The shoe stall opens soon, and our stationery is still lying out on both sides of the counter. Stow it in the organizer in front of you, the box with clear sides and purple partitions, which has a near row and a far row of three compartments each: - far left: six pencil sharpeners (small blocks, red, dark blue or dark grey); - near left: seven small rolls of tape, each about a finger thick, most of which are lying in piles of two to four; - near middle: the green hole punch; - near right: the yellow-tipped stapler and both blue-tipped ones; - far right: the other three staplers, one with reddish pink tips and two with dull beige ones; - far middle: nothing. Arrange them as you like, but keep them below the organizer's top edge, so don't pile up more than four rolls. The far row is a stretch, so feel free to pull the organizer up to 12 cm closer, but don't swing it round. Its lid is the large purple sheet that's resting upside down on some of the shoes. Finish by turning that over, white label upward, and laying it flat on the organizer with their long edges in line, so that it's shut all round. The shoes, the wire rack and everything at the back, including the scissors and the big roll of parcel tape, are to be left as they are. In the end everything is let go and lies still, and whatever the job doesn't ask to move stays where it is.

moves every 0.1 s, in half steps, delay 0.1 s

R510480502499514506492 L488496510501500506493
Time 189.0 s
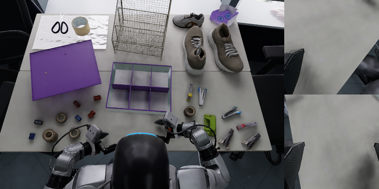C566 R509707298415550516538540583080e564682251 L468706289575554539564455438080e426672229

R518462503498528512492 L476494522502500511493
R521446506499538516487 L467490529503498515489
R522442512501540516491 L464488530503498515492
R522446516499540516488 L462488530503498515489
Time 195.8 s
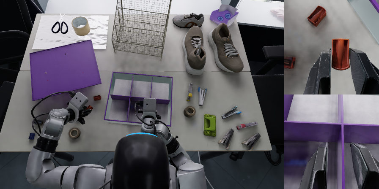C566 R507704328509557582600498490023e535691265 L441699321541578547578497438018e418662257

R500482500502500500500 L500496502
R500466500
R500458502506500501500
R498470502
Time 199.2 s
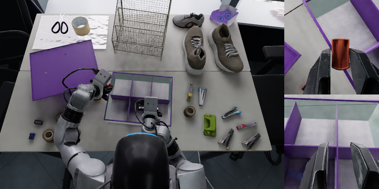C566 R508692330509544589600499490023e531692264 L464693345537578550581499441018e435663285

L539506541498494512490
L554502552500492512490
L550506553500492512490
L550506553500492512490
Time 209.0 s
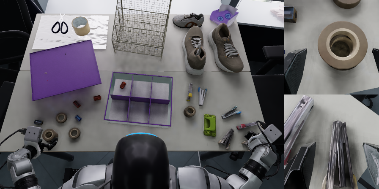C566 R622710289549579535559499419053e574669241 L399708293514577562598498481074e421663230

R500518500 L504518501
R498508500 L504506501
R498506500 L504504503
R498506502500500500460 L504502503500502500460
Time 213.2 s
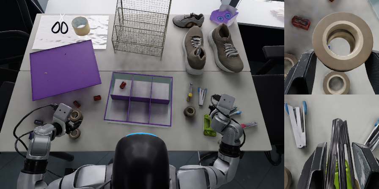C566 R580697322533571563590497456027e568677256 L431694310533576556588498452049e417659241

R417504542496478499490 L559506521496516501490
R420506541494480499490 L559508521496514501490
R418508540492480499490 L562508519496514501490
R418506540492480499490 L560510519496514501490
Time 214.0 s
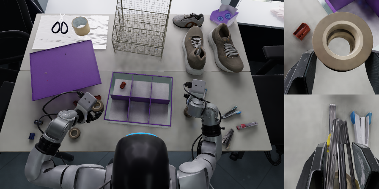C566 R552696337519574565598494479027e558676274 L454692320542576549576500435049e418661260

R416502536492478497490 L558512518495514503490
R418500536493480495490 L558510518495514503490
R418500536493480495490 L554512518497514504490
R416500538495478495490 L553510522499514504490
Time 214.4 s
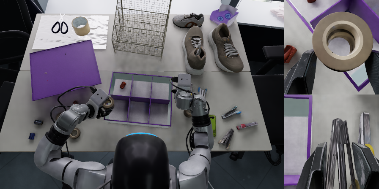C566 R540696343513576563599491490027e552673282 L465693323547577544569499428049e422663269

R420500537494480497490 L547508522499512506490
R423498535495480495490 L546506526501512506490
R421498535495480495490 L548506527501512506490
R445508523495486495490 L531532520499508508490
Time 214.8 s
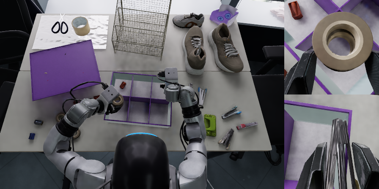C566 R529696348508578562600490499027e546670288 L473693326549578540564500423049e426664276

R470520509494492497490 L514558511496504511490e516504515
R485526503494496497490 L505568509496502513490e511508508
R481524503494496497490 L506564509498504512490
R482526501494496497490 L506542511502504511490
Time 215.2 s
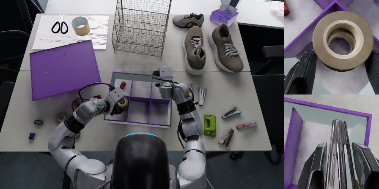C566 R526700350507581558599489502027e543667290 L475704326545582534562499421049e429665279

R484524501494496497490 L506524511503504507490
R485520503496496497490 L507510507
R486520502496494497490 L506500509
R487516504497494495490 L516500515506502501490
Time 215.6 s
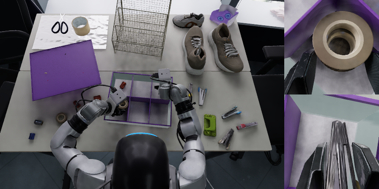C566 R525707349507584553599490503027e542668290 L475709327543584533561500421049e431667280

R489516504497496495490 L522502522506502501490
R491516503497496495490 L519500522506502501490
R491514503497496495490 L513496517506502501490
R489506502499496496514 L511496508504504501514
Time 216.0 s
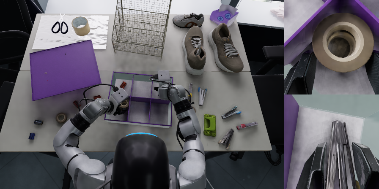C566 R525710349507586551599490503027e541668290 L477710329543584534562500421049e432668281

R490504500499496494507 L509496508504504503507
R490500500501494496500 L509494506
R493498503501496494500 L505496507
R491496503501496496500 L503496505
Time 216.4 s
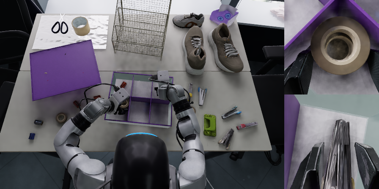C566 R525711349507586550599490503033e540667291 L477710329543584533561500421056e433667281

R493496503 L503496505
R491494503 L504496503
R491492503
R489470504508496501500 L491478494503498496500
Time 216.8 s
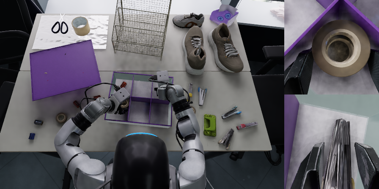C566 R525711349509586550599488504033e540667291 L478709329542584534560502420056e432667281

R489446506514496502500 L482458487503498494500
R487420506519496507500 L488422486506498487500
R495408503521498508500 L498400489509500483500
R496438499515498507500 L501428492504500487500
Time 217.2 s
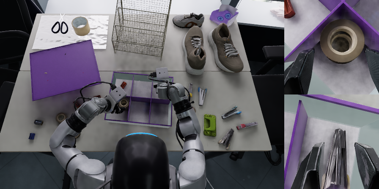C566 R524699351508580559599487505033e541667291 L475699328545580538562503421056e430665280

R496472499507498505500 L503464494501500492500
R498496498 L503490496
L500496498
hold
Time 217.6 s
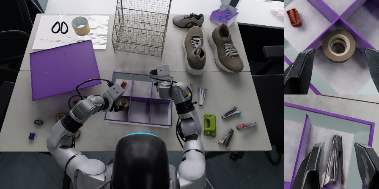C566 R523696351506578562599488505033e542667291 L475694328547579540562502422056e428663280

hold
hold
hold
hold
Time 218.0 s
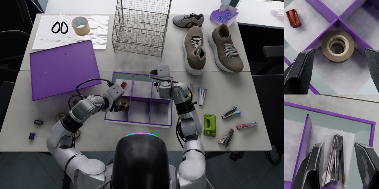C566 R523696351505578562599489505033e542667290 L476694328548578539562501421056e428663279

hold
R518500491504502501508 L470502489500492500500
R536500480508502501508 L443502480500484498500
R545496473513500504505 L427496477500480498500
R525490482511498504500 L457488488503488496500
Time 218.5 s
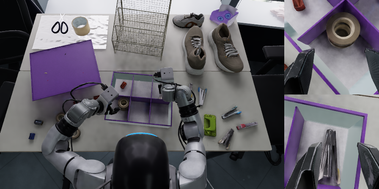C566 R529697347506577564599490503040e546671287 L466696324544580541568500427056e424662273

R523488484513498504509 L457486490505486497495
R530492479513498504509 L444492484503484496495
R543496473513498504506e555514455 L427494479503478496500
R523492484511498506500e540504470 L453488490505486495500
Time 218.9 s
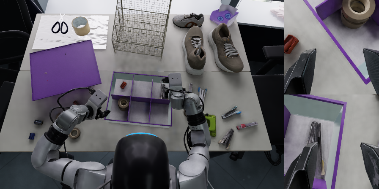C566 R536697343505572569600491503049e553674281 L455696320539580545576500435052e419660264

R521492483511498506509 L455486492505488495500
R523498476511498508509 L443488488505484497500
R542498471513500504505 L424494481502478498500
R529492485513502504500 L446486495506484499500
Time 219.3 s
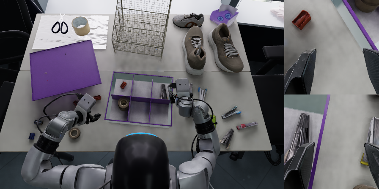C566 R541697339503570572600493503057e559675274 L447696317537580547581497442052e417658256

R529490483513502504509 L442484496508484499495
R536492478513502504509 L431490490506482501495
R546496468513502504505 L416496481502476500500
R532490481511502504500 L438490493506482501500
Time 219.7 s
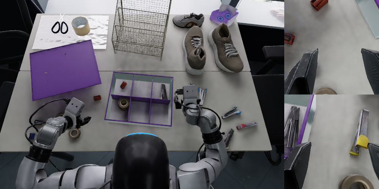C566 R547698333501565576600496502065e565677265 L435696313532579552588496452048e416656248

R530490481510504504505 L439492489504484501500
R537492476506506503505 L430498482502484502500
R547498466504506501500 L413502475502480502500
R534494478504504501500 L436498485504484503500
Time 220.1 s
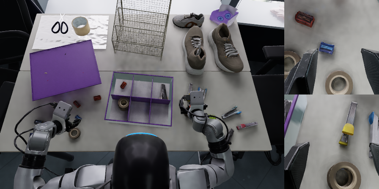C566 R553698328501563578600498501069e568676257 L425696309527579555592496461048e416656242

R532494477502506500500 L436498483503486505500
R539496472498508502500 L429500475499486504500
R545500461494510501500 L414506467499482504500
R531498473496506501500 L437502479500486502500
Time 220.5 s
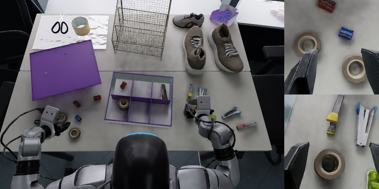C566 R559697323503564577600498497069e570674250 L414695305522579558595497468048e417656238

R530500471496506501500 L437504477500486502500
R533502463493506503500 L428506469499486504500
R541504452491508503500 L415508463499484504500
R530500469494506501500 L436506470497488504500
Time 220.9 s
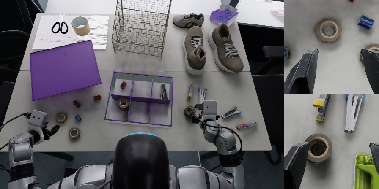C566 R563698318504567574600499495069e572673245 L405696302518578560597497474048e417655236

R530500469494506499500 L436506470497486504500
R533502463494506501500 L429508463497484504500
R539504454492508501500 L421508462497484504500
R530500467496506501500 L439508467495488503500
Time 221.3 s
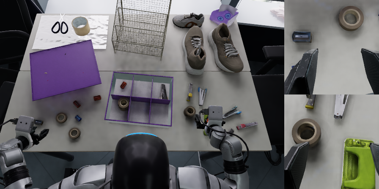C566 R567699311506570571600500492069e572671240 L394696298513578562598497482048e417655235

R525498472496506499500 L447510468495490503500
R525502474496506499500 L454510472496492501500
R525504474494506499500 L456510472493490503500
R522504478496506501500 L462510473493492503500
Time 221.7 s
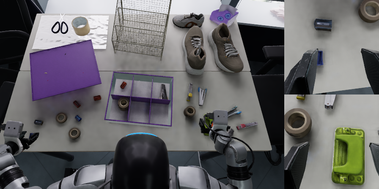C566 R571698306507572569599500490069e572669235 L385696294508577563599498489048e417655237

R520504479496506499500 L470510476493494503500
R519504483496506499500 L473510479494496501500
R517504483496504499500 L477510480494496501500
R517504483496504499500 L479510478493496503500
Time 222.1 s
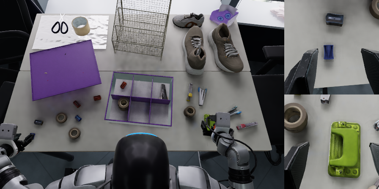C566 R572698304507573568599501489069e572668233 L380697292507577563600498492048e416655239

R519506483496506499500 L481510478493496503500
R517504485496506499500 L481508480493496503500
R515504486496506499500 L485508483494498501500
R514504490 L490506486492500501500
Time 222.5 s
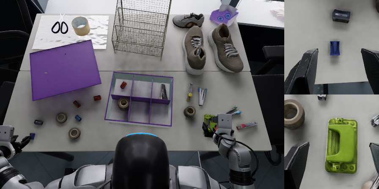C566 R573698302508573568599500488069e572668232 L378697291505577564600498495048e416655240

R510504492 L494508487491500503500
R510506492 L496508487491500503500
R509506494 L498508489494500501500
R509506494 L496508487
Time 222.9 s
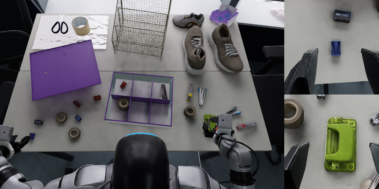C566 R573698302508573567599500488069e572668232 L378697291505577563600498494048e416655241

R509504494 L496506489
R507502495 L499502496
hold
hold
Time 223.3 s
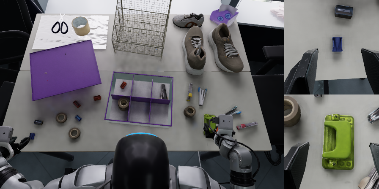C566 R574699301509574566599500486069e572668231 L377698290505579562600498494048e416655241

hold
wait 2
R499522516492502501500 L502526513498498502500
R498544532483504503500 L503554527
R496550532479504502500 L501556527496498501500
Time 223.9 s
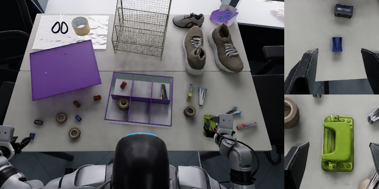C566 R575700303509575565599500485069e572668233 L378699292505579561600499494048e416656242

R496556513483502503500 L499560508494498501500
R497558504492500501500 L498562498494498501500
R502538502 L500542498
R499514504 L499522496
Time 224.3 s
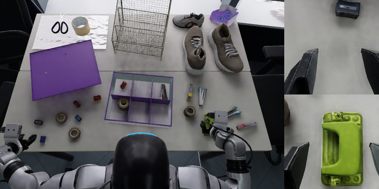C566 R574710306510580559599500483069e573670239 L378709295504580560600498495048e417661247

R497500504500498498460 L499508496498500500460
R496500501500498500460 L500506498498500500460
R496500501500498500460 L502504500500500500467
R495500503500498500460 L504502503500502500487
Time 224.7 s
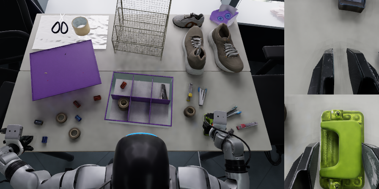C566 R575711306510580559599500483045e572671239 L378711294503581559600499496007e417661248

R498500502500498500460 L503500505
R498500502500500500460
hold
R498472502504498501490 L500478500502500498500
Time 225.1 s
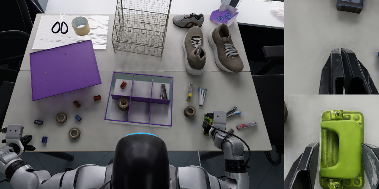C566 R574711306510580559599500484045e572670239 L378711294504581559600499495000e417661247

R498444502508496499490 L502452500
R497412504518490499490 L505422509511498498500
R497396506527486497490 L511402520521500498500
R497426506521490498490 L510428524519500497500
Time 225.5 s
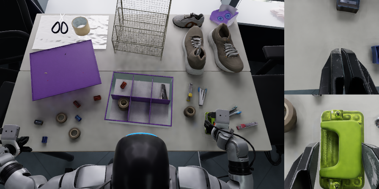C566 R574700306507576565599500488045e573668238 L378702292504580560600499495000e416657244

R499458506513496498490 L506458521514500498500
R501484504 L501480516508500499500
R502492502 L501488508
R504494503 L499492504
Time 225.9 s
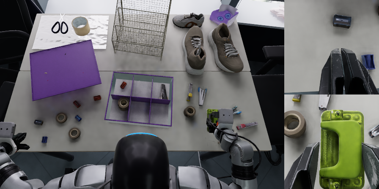C566 R574696307506573568600500491045e574666236 L379697294504577563600499495000e416655242

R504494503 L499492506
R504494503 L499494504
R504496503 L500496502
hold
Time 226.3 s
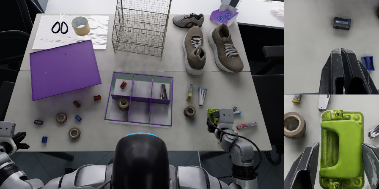C566 R574695307506572569600500491045e574666236 L379696295504576564600499495000e416655242

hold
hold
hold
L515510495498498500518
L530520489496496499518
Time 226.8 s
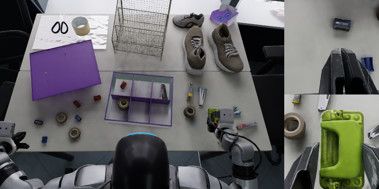C566 R574695307507572569600500490045e574666236 L379697295503577564600499496005e416655240

L545526488496496499531
L548526490496496499520
L550532491496496499519
L553538489496496499510
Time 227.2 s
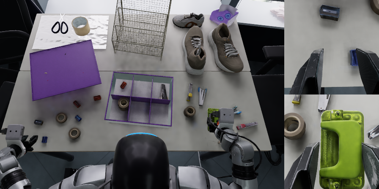C566 R574695307507572569600500490045e574666236 L386702292502579561600498498037e418657235

L536546494496498499505
L518550501
L504540499
L497524493
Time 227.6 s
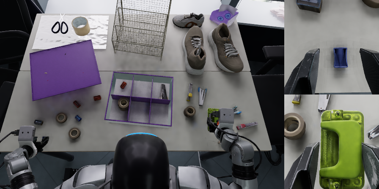C566 R574695307507572569600500490045e574666236 L392709292503580560600497499044e420661232

L496512489498498502460
L497508493500498502460
L497506493500498502470
L497506493498498502485
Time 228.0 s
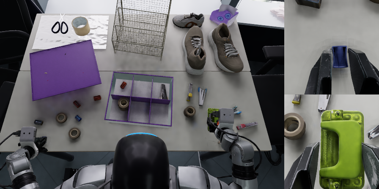C566 R574695307507572569600500490045e574666236 L392710292503580561600497499017e420662232

L497506493498500502485
L497506493498498500485
L499480496500498500490
L501456496
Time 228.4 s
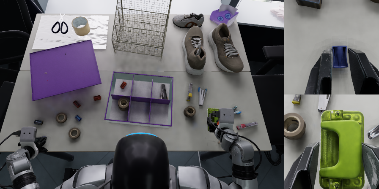C566 R574695307507572569600500490045e574666236 L392710292502580560600498499017e420661231

L503424505508500499490
L508398522521504498490
L511426520517504497490
L509458518511504498490
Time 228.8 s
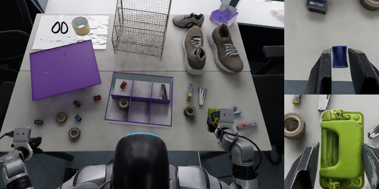C566 R574695307507572569600500490045e574666236 L391699290500578562600499501017e420658229

L507480516506504499490
L506488511506504499490
L506488511504504499490
L506490509504504499490
